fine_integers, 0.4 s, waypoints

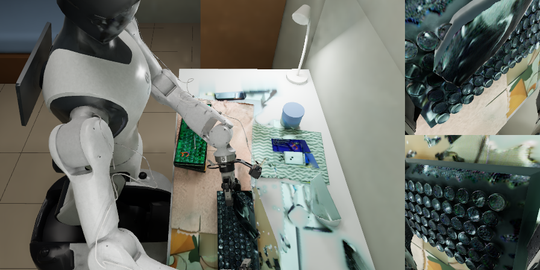R 447 -436 39, 38 53 -76, 2 -83 -56, 120. L 409 -160 52, 18 -66 -73, -21 -75 63, 120. Camera 290 -731 1116, 1 64 -77, 100 0 1
44671,-43621,3894,-24999,1216,-5077,12020,40858,-16018,5168,24049,-1741,3215,12020

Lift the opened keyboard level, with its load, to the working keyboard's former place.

44565,-44361,4954,-24905,1131,-5060,12020,40738,-15023,6184,23899,-1764,3138,12020
